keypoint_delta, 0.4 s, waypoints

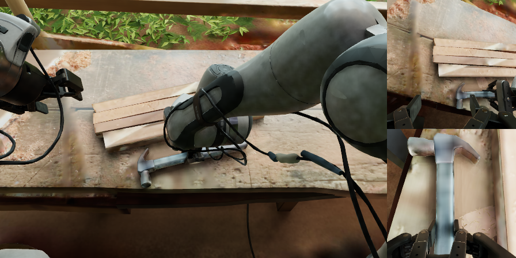R -24 802 425, -26 96 -8, -26 1 97, 32. L -280 490 388, 13 91 38, 94 -24 24, 77. Camera 828, 0 84 55, 100 0 0

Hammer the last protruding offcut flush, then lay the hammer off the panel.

R581405513494504543524504484 L500500500504499501496502499
